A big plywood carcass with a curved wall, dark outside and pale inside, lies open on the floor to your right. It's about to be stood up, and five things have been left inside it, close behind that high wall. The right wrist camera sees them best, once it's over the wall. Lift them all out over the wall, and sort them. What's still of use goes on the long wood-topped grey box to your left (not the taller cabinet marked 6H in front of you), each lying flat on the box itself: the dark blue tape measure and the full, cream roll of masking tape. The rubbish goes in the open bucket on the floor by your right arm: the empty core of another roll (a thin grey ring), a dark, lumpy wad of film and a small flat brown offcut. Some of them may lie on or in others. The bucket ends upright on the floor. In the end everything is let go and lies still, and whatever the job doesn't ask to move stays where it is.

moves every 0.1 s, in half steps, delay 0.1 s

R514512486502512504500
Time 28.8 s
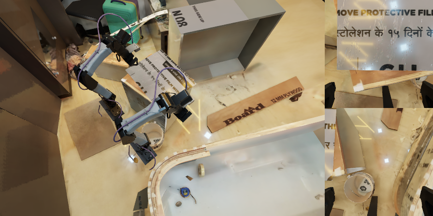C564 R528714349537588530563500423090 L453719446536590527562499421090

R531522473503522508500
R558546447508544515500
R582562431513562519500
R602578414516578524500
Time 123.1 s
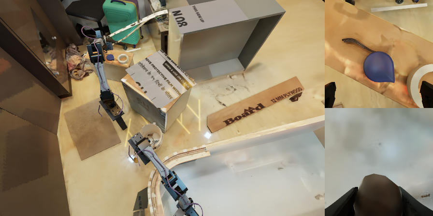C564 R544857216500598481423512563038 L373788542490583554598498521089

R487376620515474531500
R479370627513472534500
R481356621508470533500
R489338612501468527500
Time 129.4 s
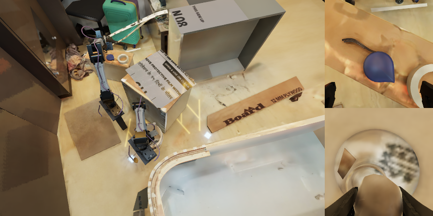C564 R476878353530594514553495415038 L373788542490583554598498521089

R479552524515500523500
R476548522514502527500
R474546518512504529500
R473540516511504528500
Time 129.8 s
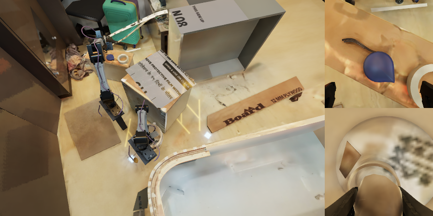C564 R474887354520596518553505415038 L373788542490583554598498521089

R471538515509504526500
R473532514509502523500
R475530510507504522500
R484518510505504515514
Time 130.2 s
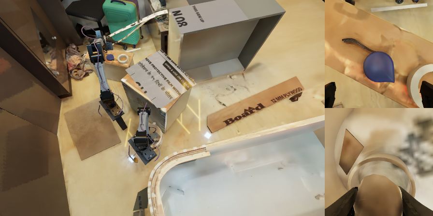C564 R470893355508598520551514415038 L373788542490583554598498521089

R491508511505504510513
R495500512505504507509
R497500513505504504500
R500500513505504504500
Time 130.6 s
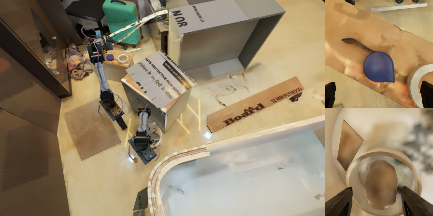C564 R469895354504598521550516415051 L373788542490583554598498521089

R501500514504504501500
R501500511
R501498508
R500498506
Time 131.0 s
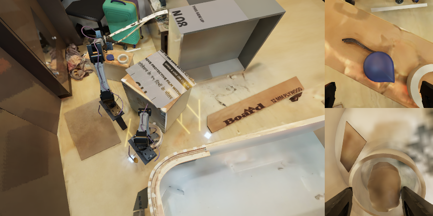C564 R469895355503598522550517415051 L373788542490583554598498521089

R502498504
R500498503
R508484512502500494500
R514470520503498487500
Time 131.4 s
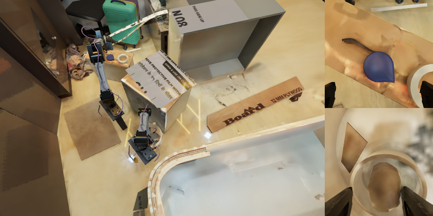C564 R469895356503597522549518415051 L373788542490583554598498521089

R524456521501496480500
R529448527501496474500
R530444526502494470500
R530442517499492467500
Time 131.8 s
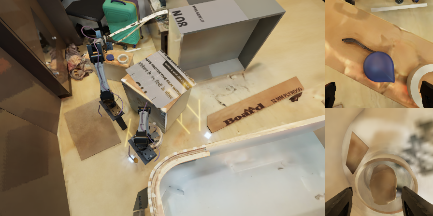C564 R471890357510597522550514414051 L373788542490583554598498521089

R530440508496494468500
R532438506493496468500
R530436508492502469500
R529434506492506472500
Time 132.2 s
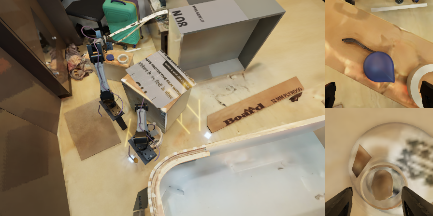C564 R474881358522595521554506416051 L373788542490583554598498521089

R527430502491512477500
R528428498491518479500
R527424499492526485500
R526422501494532492500
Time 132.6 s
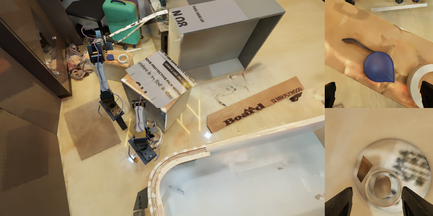C564 R476872361530594519551501414051 L373788542490583554598498521089

R524412502493538499500
R523404501492542506500
R517392496491544513507
R503386490489544522507
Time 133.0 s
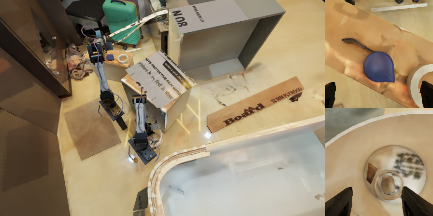C564 R479856366532594514533503406052 L373788542490583554598498521089

R488384480489540528523
R478386471491538532520
R468398457490534531524
R463410450488532529514
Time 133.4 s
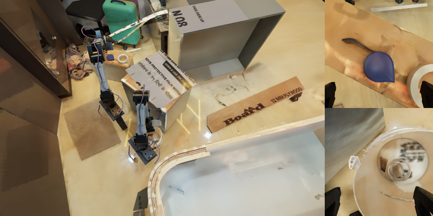C564 R479836369522597512512509401079 L373788542490583554598498521089

R467440440484526525508
R472464437480520520500
R483488443480514512500
R489496454482508509500
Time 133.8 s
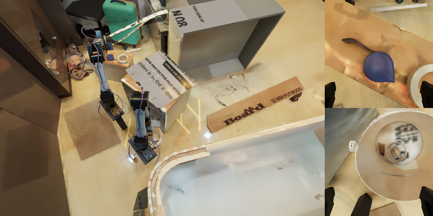C564 R474825365512599508500508400089 L373788542490583554598498521089

R495496472489504504500
R497496482493502502500
R497496485493502502500
R499494486494500500500
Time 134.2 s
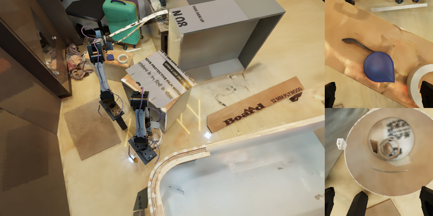C564 R474825362510599504497504400089 L373788542490583554598498521089

R499494489
R501496493
R501498496
hold
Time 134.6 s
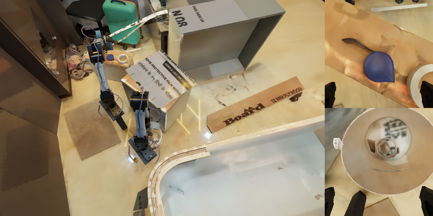C564 R473825360510600502497502400089 L373788542490583554598498521089

hold
hold
hold
hold
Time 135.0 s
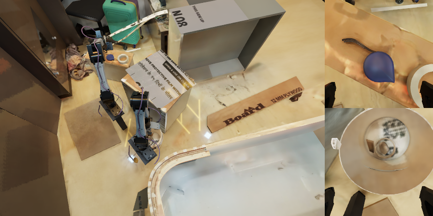C564 R473825360510600501497501400089 L373788542490583554598498521089

hold
hold
hold
hold
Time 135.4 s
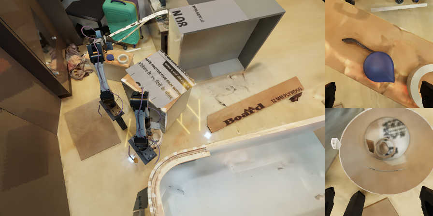C564 R473825360510600501497501400089 L373788542490583554598498521089

hold
hold
hold
hold
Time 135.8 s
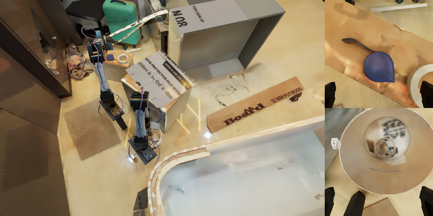C564 R473825360510600501497501400089 L373788542490583554598498521089

hold
hold
hold
hold
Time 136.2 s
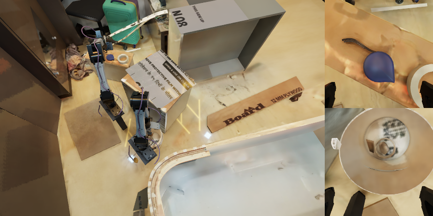C564 R473825360510600501497501400089 L373788542490583554598498521089

done
